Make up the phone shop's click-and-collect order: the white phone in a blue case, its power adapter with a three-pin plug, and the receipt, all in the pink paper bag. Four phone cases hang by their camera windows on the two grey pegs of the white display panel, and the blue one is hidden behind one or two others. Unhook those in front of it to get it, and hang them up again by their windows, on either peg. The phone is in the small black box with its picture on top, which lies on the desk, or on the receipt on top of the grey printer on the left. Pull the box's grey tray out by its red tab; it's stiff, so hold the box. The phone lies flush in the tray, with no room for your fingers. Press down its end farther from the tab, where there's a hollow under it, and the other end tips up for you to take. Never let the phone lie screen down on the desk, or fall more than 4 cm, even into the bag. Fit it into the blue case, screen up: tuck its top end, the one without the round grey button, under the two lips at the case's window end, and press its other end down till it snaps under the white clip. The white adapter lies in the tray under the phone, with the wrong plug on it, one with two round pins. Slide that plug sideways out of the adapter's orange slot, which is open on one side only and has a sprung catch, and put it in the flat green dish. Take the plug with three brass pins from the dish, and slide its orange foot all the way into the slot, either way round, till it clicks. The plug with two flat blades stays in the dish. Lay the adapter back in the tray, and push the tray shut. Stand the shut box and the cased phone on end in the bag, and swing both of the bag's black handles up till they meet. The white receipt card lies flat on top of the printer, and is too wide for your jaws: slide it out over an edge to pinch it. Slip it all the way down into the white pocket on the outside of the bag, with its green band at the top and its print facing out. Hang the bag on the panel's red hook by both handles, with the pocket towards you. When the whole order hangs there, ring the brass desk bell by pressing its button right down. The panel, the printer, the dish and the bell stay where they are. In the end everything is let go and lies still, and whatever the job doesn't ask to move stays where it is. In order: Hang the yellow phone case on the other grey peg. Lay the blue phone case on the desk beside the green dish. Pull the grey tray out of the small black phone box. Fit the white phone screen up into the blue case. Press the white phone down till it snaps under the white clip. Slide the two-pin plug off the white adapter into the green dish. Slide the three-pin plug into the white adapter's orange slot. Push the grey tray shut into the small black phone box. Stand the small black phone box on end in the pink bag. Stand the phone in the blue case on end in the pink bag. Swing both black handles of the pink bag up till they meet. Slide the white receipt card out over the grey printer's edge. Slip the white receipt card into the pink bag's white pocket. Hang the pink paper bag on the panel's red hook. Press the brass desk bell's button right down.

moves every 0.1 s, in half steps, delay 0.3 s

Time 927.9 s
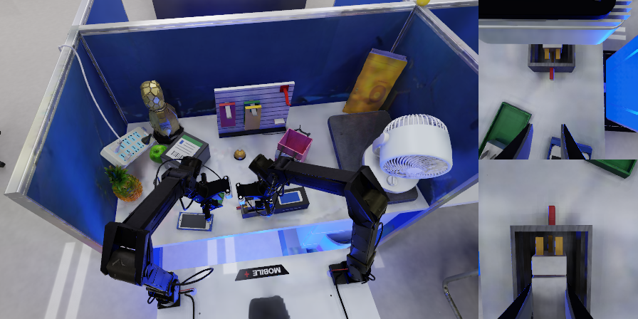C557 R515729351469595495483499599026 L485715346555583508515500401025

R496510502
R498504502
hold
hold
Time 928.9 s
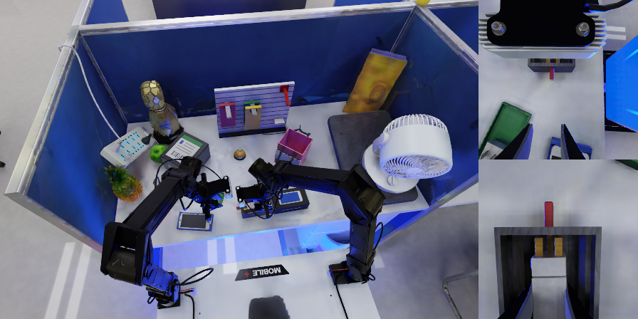C557 R515733351469595496483499599026 L485715346555583508515500401025

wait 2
R500478500
R502456500
R518440503498500502500 L512520501
R535436505498500504500 L522540504500500498500
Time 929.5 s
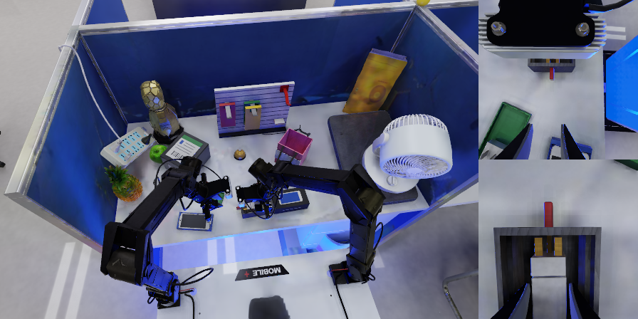C557 R515733351469595495483499599034 L485715346555583508515500401025

R577460512497500510500 L539570507500500496500
R607480516497498514500 L549586508501500492500
R626494519497498516500 L547578509501500492500
R622494519497496518500 L539560511503498492500
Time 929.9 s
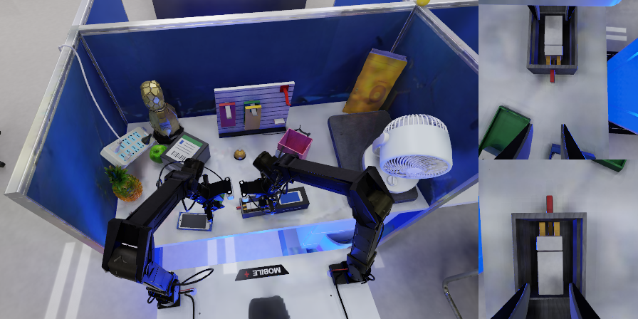C557 R522723352466594495483499599034 L488721346556583508515499401025

R616492517497494520540 L525530508504498494500
R611492514497494518540 L512510503
R587492508499494516540 L504500500
R564494501499494512522 L504502496
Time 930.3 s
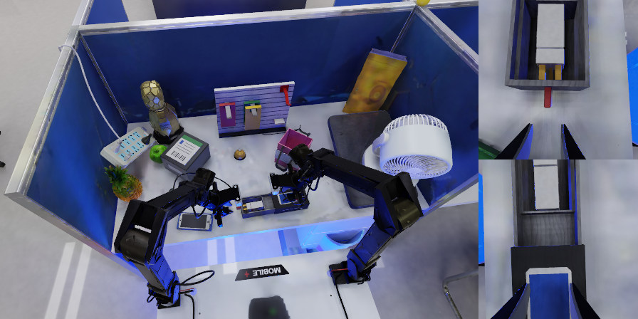C557 R546723357458590494486500599046 L494733347558581510516500401025

R530494498499494508510 L504502496
R508494495498496506500 L504502496
R496496494498498504500 L502502496
R496496496
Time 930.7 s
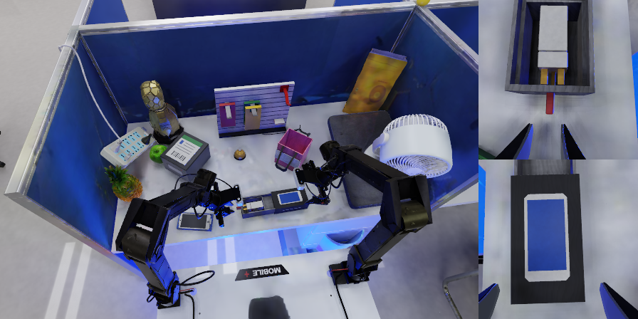C557 R560722360452588494485499599086 L494733348558581510517501401025

R496496496
R498496496
R498496496
R498496498
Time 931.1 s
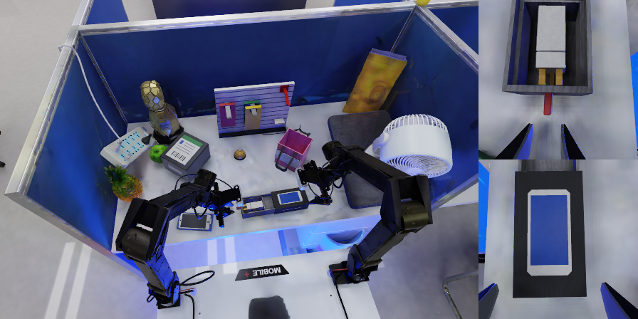C557 R561722359451587493484499599087 L495733348559580510516500401025

hold
hold
hold
hold
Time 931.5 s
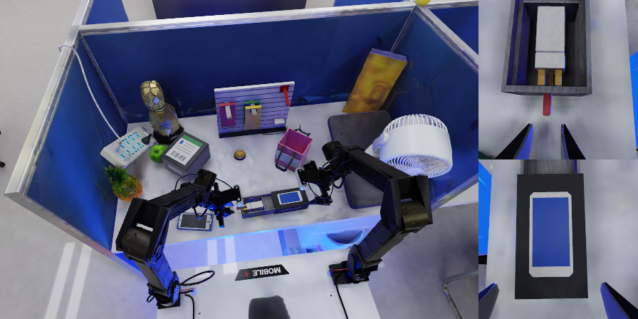C557 R560722359451587492484500599087 L495733347559580510516500401025

R494516500
R490532499
R484546499
R482552499
R482550501
R484546501500500500500
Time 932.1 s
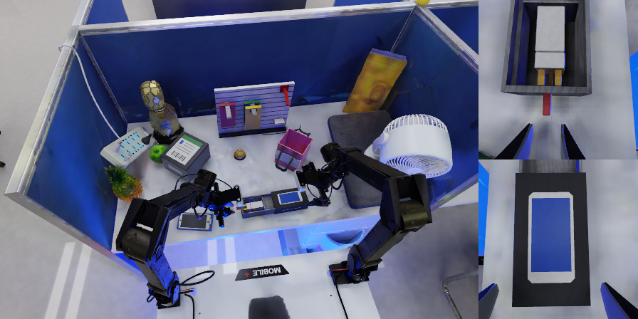C557 R559726358451587492483499599087 L495733347559580510516500401025

R490530503
R496514502
R500506500
R500506500
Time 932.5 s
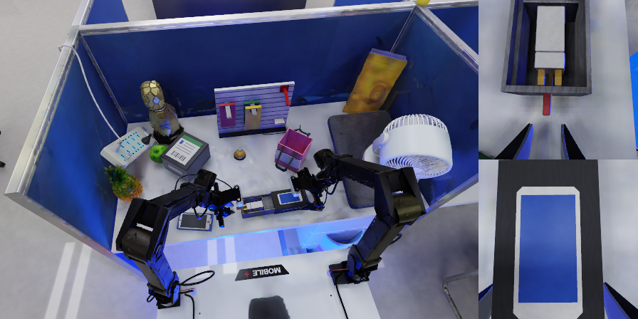C557 R556734358450586492483500599087 L495733347559580510516500401025

R500504500498500500460 L520500504500500498500
R500504500498500500460 L541500507500500494500
R500502500500500500460 L557498512501500492500
R500502500500500500460 L559494514503500490500
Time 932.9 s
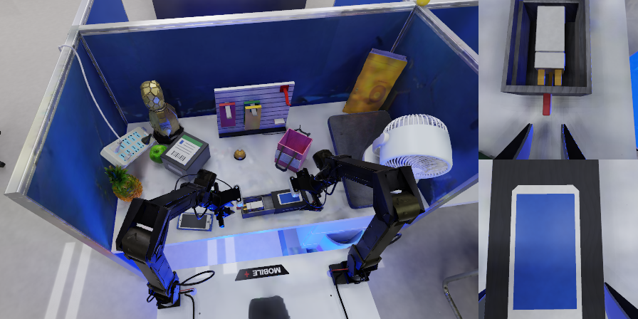C557 R556734358450586492483499599081 L495734347559580510516500401025

R500502500500500500460 L561494515503498490500
R500502500500500500460 L569492515505500490500
L571492517505500488500
L571492515505500488500
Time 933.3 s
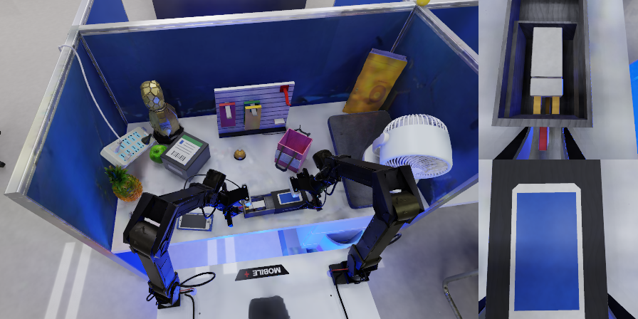C557 R556734358450586492483500599072 L505735349562578509516499401025

L569492515503500488500
L571490515505500488500
L571490515505500488500
L571490515505500488500
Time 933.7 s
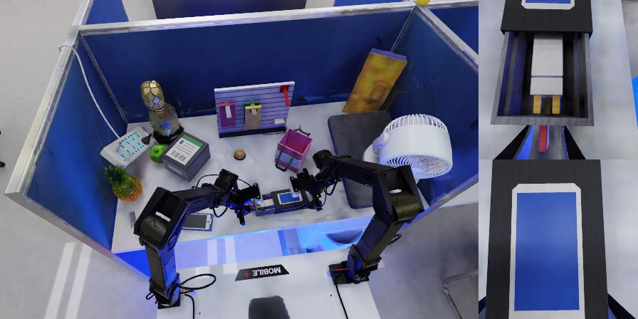C557 R556734358450586492483500599072 L517735351567574510516499401025

L567490515505500490500
L563490513505500490500
L541490511506500494500
L521492506
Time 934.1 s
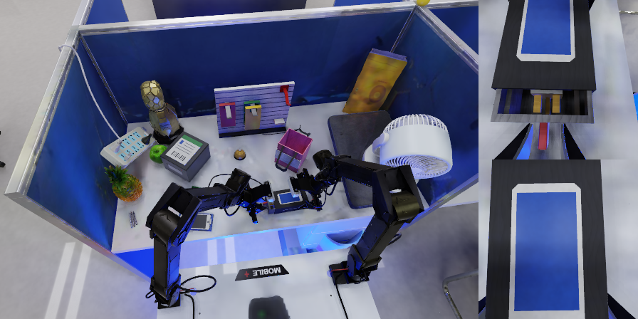C557 R556734358450586492483500599072 L528735353571570510516498401025

L516490505506500496500
L517488507506500496500
L517488507506500496500
L516488505506502496500
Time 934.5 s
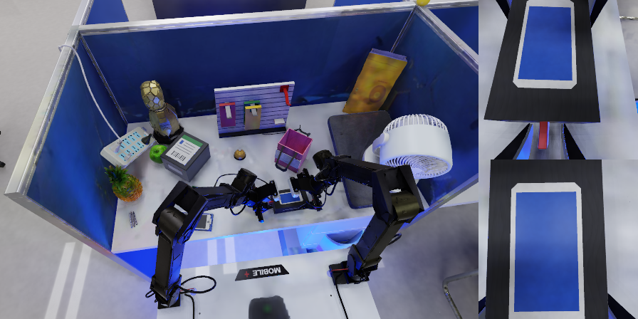C557 R556734358451587492483500599072 L531735353572569511517498401025

L498490502506502500500
L482490499506502502500
R498498500500500500517 L464490497504500504500
R502498500500502500517 L456492495502500506500
R504498500500502500515 L470494500
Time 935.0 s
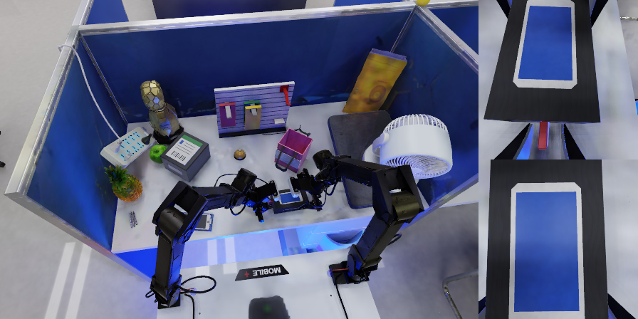C557 R555734358451587492483500598072 L530735352571569510516498401025

R504500502 L490496501
L500494500
L500494500
L500494500
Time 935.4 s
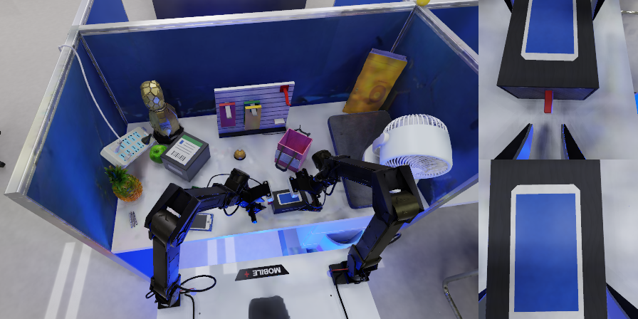C557 R555734358450586492483500599087 L524735352570571511517499401025

L500494500
L500496500
hold
hold
hold
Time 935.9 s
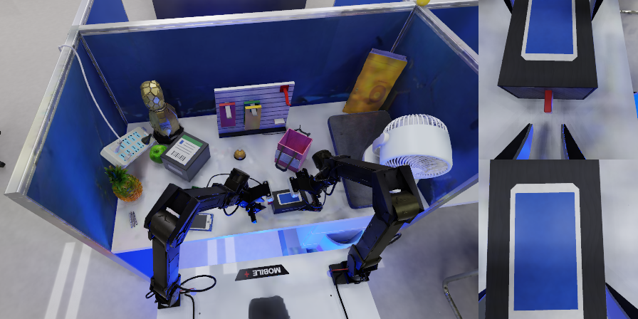C557 R555734358450586492483500599087 L524734352570571511517499401025

R502478498 L478494498
R502456498 L458490495
R486444499505500482500 L423478496502496494500
R471446494505500462500 L402468499503492490500
R459468491508502445500 L391454512509486481500
R461490491509506435500 L393448522512480473500
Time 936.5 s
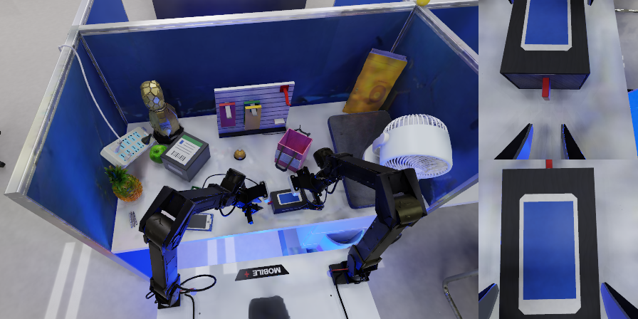C557 R555728358453588493483499599087 L517732351570570512517500401025

R463502491511508431500 L394444528514476469500
R463502493511508429500 L396438530514476467500
R465500493513508429500 L396436532516476467516
R467498492513506429500 L396438530516478467516
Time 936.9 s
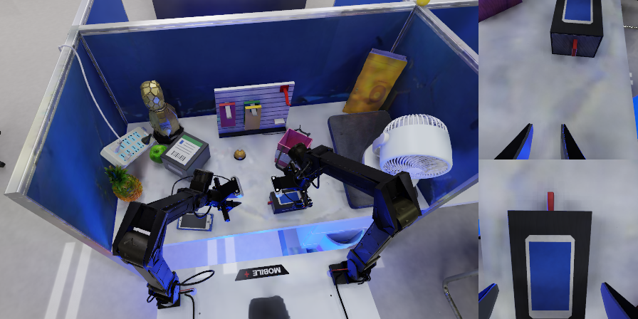C557 R545724356488599498480500598087 L496723354577559526531502405025

R475496492511506437500 L398440528514478467510
R481494493510504443500 L402442525514478467500
R496494496507504465500 L425454520510484473500
R506494498505502484500 L443462516508488479500
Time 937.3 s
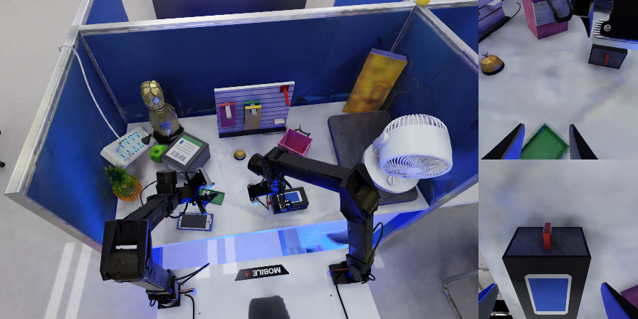C557 R536724355528596505481501598087 L475712361580539545548503412040

R508492503504502494500 L473478508503494488500
R504494506 L490490505502498494500
R504496506
R504498504
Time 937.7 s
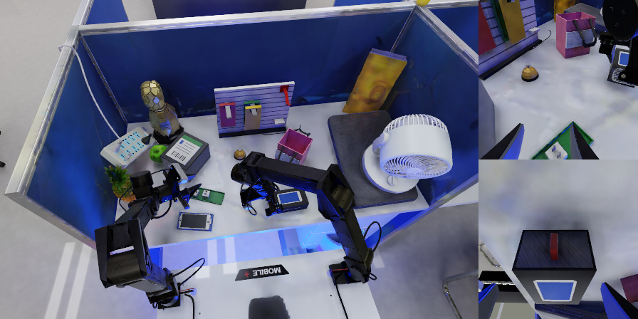C557 R535723354542591506483501599087 L463704364580526555556501417040

R502498502
R502500502
hold
hold
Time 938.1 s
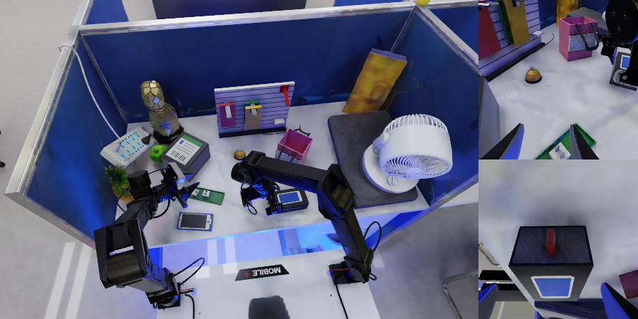C557 R535723354543590507483500599087 L463704364580525555557501418040

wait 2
R500520500503500486500
R498540500504500474500
R500554498505498464500
R502550498507498463500
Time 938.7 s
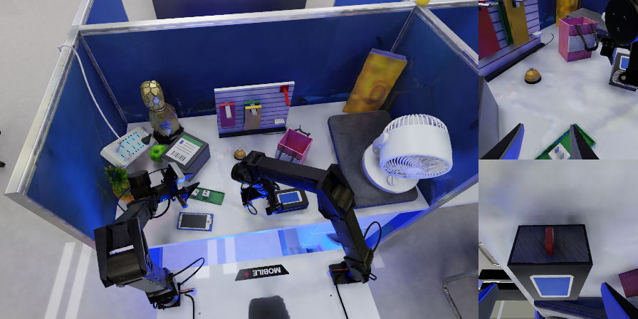C557 R535724355545589508483500599087 L463704364580525555557500418040

R502526500506500477500
R502506500503500490500
R502492502
R502496502
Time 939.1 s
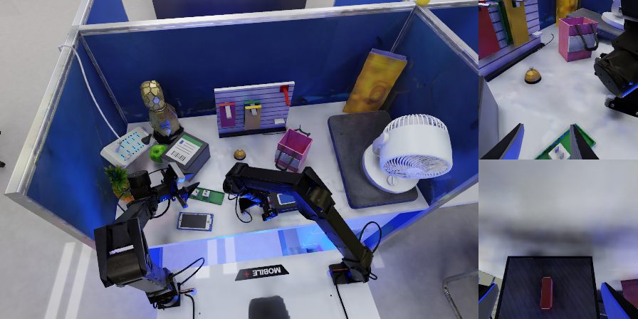C557 R535734354562577511482501598087 L463704364580525555557500418040

R502498500500500500460
R502498500500500500460
R502498500500500500460
R502498500500500500460
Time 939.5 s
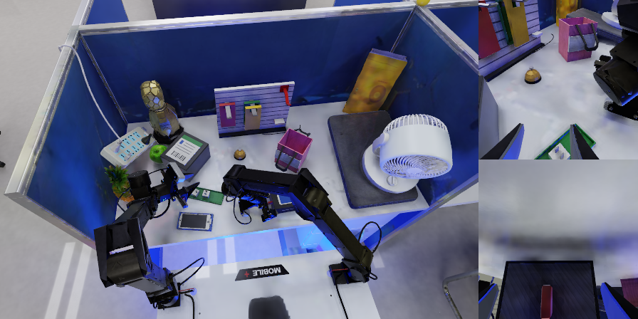C557 R535733355563577511482500598075 L463704364580525555557500418040

R502498500500500500460
R502498500500500500460
hold
hold
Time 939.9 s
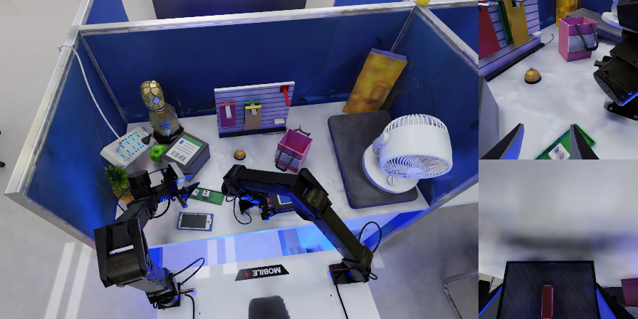C557 R535733355563577511482500598072 L463704364580525555557500418040

R500480502500484500490
R500460502502466500490
R503432516515476509490
R508414529525494516490
R517404543534522526490
R522400551538538529490
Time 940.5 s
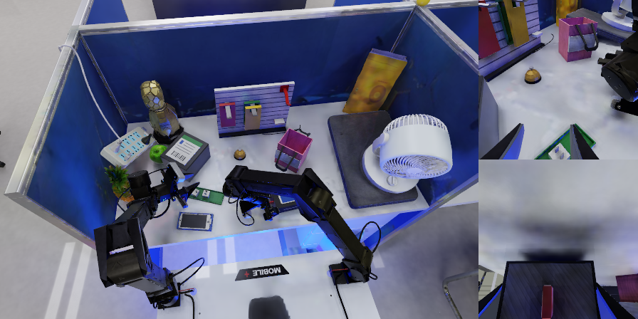C557 R535728354559579519471498596072 L463704364580525555557500418040

R522396551541546533490
R522396549543546535490
R521402545543548535490
R522406547543548535490
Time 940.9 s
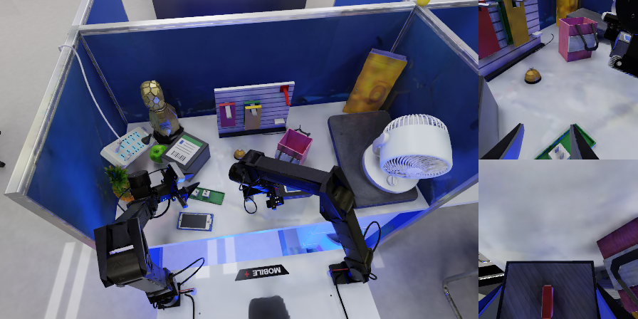C557 R538710362547584525494475597072 L463704364580525555557500418040

R522414549543548533490
R522418551545548535490
R520426551545550535490
R518430551545550537490
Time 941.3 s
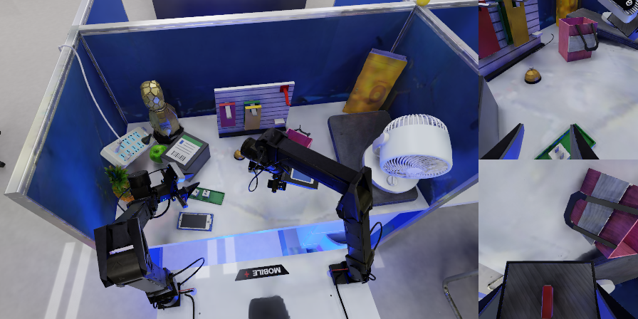C557 R542694370536587533530456585072 L463704364580525555557500418040

R516436553547550537490
R518440555547550539490
R518444557549550538490
R516446557549550538490
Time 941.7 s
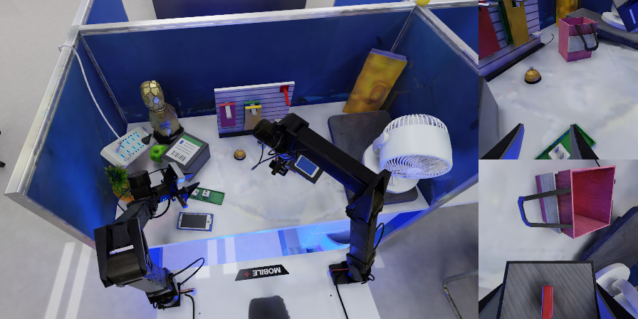C557 R547683377530586542563449559072 L463704364580525555557500418040

R518452557549552538490
R516458557549552540490
R516464557549552540490
R518468557549552540490
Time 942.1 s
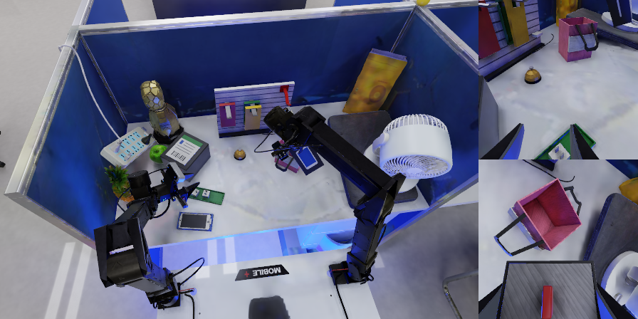C557 R550675385527580554586455524072 L463704364580525555557500418040

R518474557551552540490
R518476557551552540490
R518476559553552542490
R520476559553552542490
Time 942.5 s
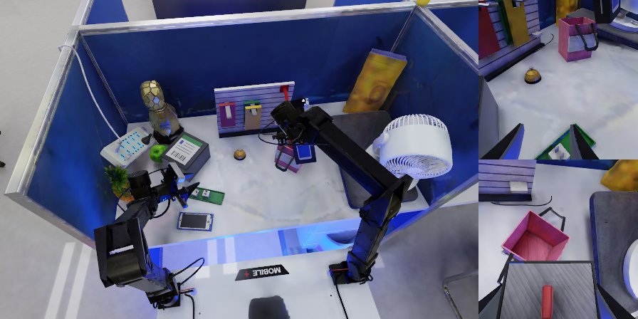C557 R554674392528572563596474487072 L463704364580525555557500418040

R518474553549548538490
R516474547545544535490
R509480533532528522490
R502484522519514511490
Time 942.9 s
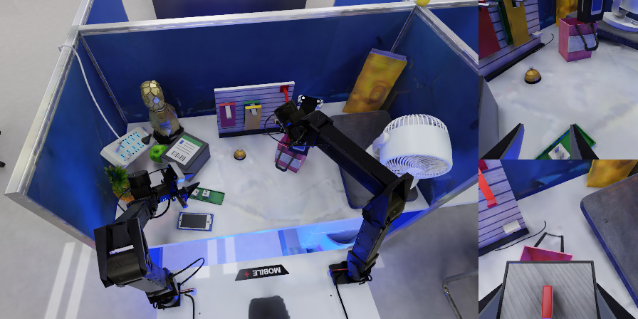C557 R558674400533563571590502456072 L463704364580525555557500418040

R499482514514506503490
R499480514512504503490
R499480514512504503490
R499480512512504503490
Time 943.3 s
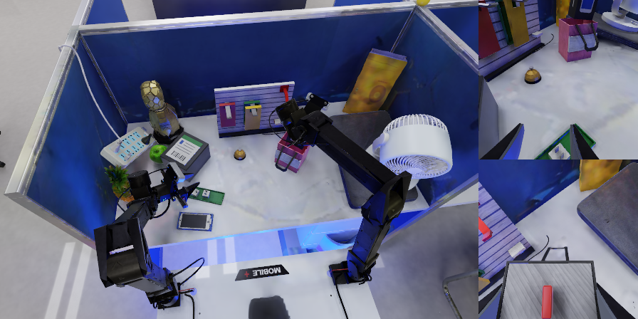C557 R559674403536559572584513447072 L463704364580525555557500418040

R499482510510504501490
R500488506506502502490
R498494504
hold
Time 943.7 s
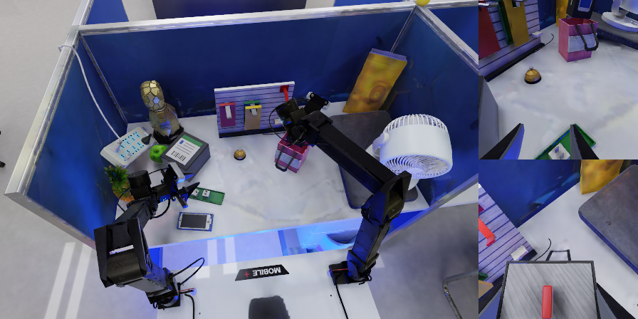C557 R559672404537557574583516446072 L463704364580525555557500418040

hold
hold
R498520506496500498490
R499540510494500498490
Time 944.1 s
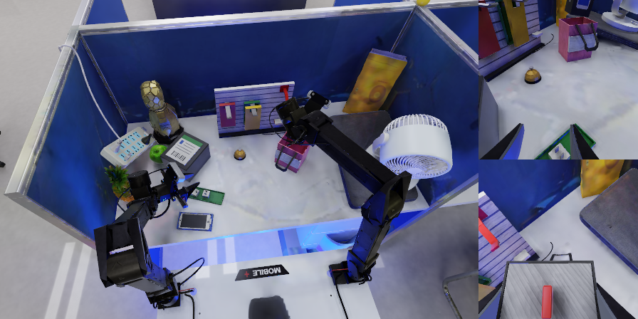C557 R559671405537556574583517446072 L463704364580525555557500418040

R499570514490500497490
R499586516488500495490
R495596518486498495490
R495596518486498495490
R495588516486496495490
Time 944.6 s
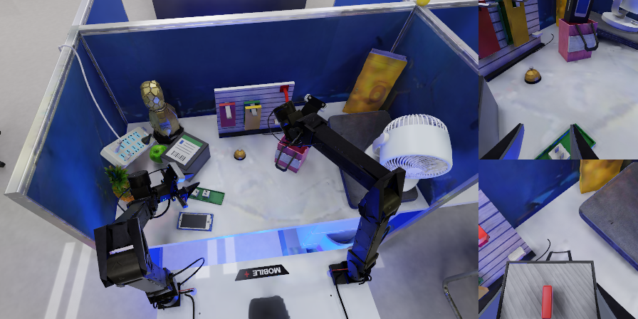C557 R559681407539558571582512445072 L463704364580525555557500418040

R497580514488496497490
R497564510490498497490
R497552508492498497490
R498544506492498497490
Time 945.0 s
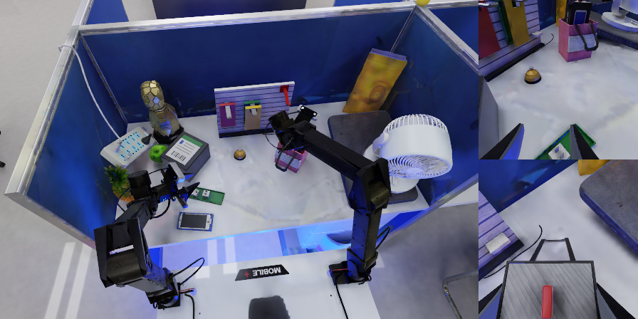C557 R559698410541562567583505445072 L463704364580525555557500418040

R498544504492498499490
R500532500494498498490
R500518498
R502506498
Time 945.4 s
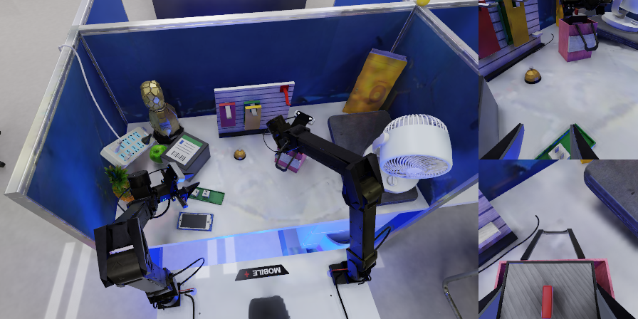C557 R559705412542564565583503444072 L463704364580525555557500418040

R502504498
R502504496
R502506496
R502506496
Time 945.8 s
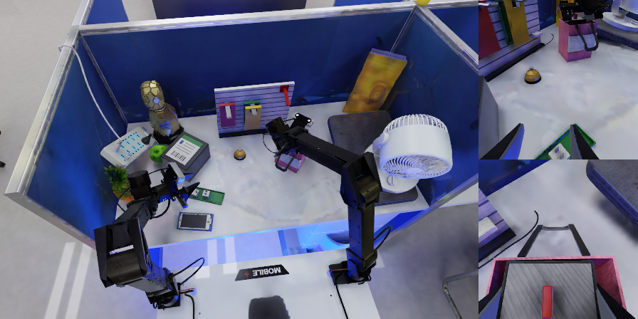C557 R558708412542564565583502445072 L463704364580525555557500418040

R500504496
hold
hold
hold
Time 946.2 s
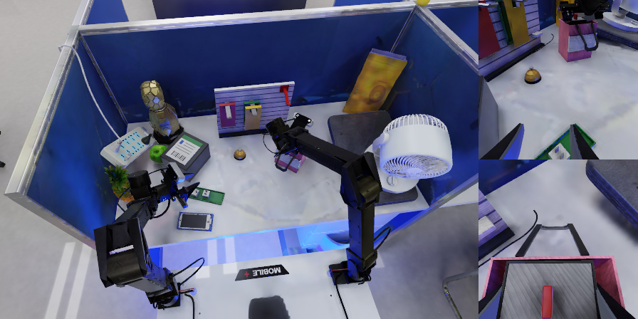C557 R559708412542564564583501445072 L463704364580525555557500418040

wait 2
R500500500498500500514
R500500500498500500510
R498500500500500500508
R498508498
R498508498
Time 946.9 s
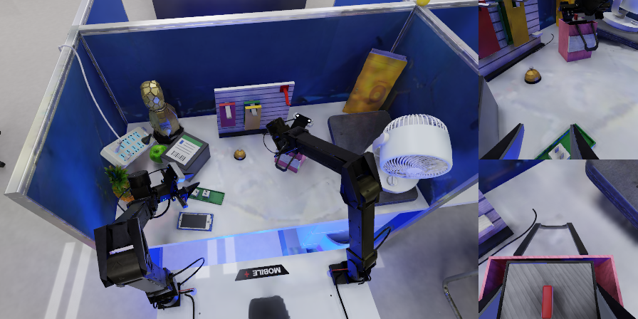C557 R559707412542564564583501445080 L463704364580525555557500418040

R498508498
R493488490
R489468483
R486448477
R488430479
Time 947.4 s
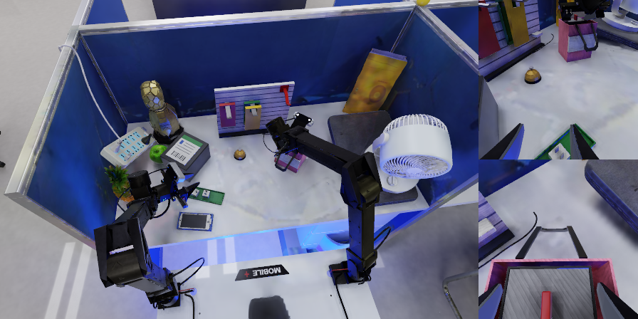C557 R559707412542564564583501445081 L463704364580525555557500418040

R478446470502490502500
R465466457502478500500
R437498440504454500500
R417520434506438500500
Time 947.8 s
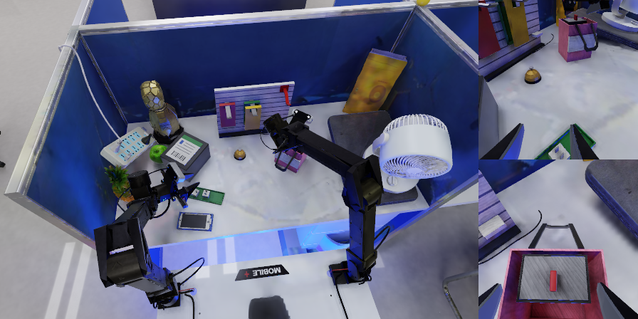C557 R555698407539566564585501447081 L463704364580525555557500418040

R403526431508430501500
R401524433510428503500
R401522431510428503500
R401522431510428503500
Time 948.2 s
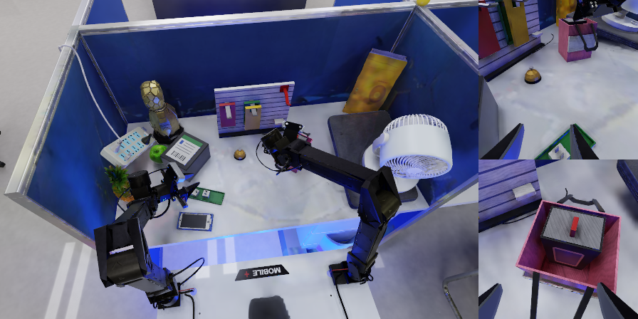C557 R542703393515566574598501480081 L463704364580525555557500418040

R398522429508428503500
R398524427508426503500
R398524423508426505500
R398524423510426505500
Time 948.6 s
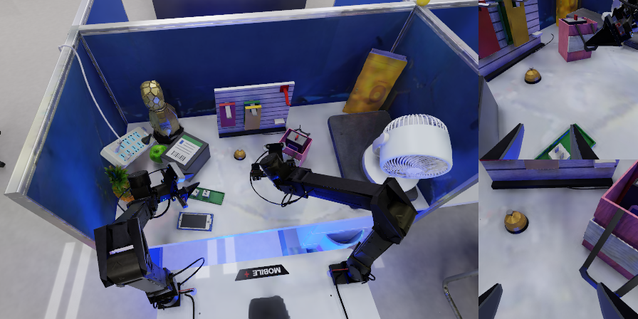C557 R524710378479565573597502526081 L463704364580525555557500418040

R398522421510426505500
R400526421508426503500
R400528419508426503500
R402530417508426505500
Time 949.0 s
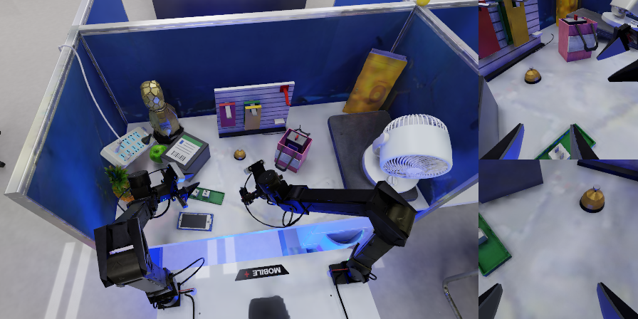C557 R506717363446562557574503567081 L463704364580525555557500418040

R402526417508426505500
R402522419509428507500
R421516434507442508500
R438514448504454506500
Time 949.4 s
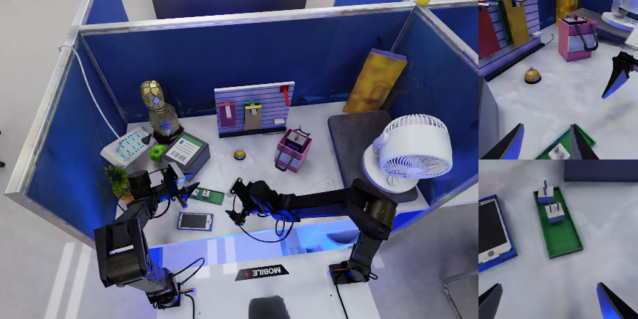C557 R489725347426561528537502593081 L463704364580525555557500418040

R464502475504474504500
R483496491504488504500
R496494498
R496494500
